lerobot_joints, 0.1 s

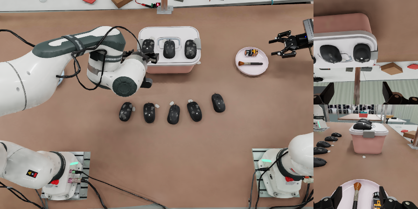R joints -17 40 -10 -99 61 89 -147, 577 -554 138, 2 92 -39, 100 -1 3, 69. L joints -20 -2 -27 -132 77 150 75, 469 106 298, 76 -10 -64, 12 99 0, 86. Camera -37 31 1053, 32 2 -95, -1 -100 -3
{"right_j1.pos": -17.5, "right_j2.pos": 39.7, "right_j3.pos": -9.8, "right_j4.pos": -98.8, "right_j5.pos": 61.3, "right_j6.pos": 88.5, "right_j7.pos": -147.2, "right_grip.pos": 77, "left_j1.pos": -20.1, "left_j2.pos": -1.7, "left_j3.pos": -26.7, "left_j4.pos": -132.0, "left_j5.pos": 76.9, "left_j6.pos": 149.6, "left_j7.pos": 75.1, "left_grip.pos": 97}

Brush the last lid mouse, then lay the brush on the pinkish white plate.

{"right_j1.pos": -17.3, "right_j2.pos": 34.1, "right_j3.pos": -10.5, "right_j4.pos": -102.7, "right_j5.pos": 60.6, "right_j6.pos": 87.1, "right_j7.pos": -144.3, "right_grip.pos": 90, "left_j1.pos": -20.1, "left_j2.pos": -1.7, "left_j3.pos": -26.7, "left_j4.pos": -132.0, "left_j5.pos": 76.9, "left_j6.pos": 149.6, "left_j7.pos": 75.1, "left_grip.pos": 98}
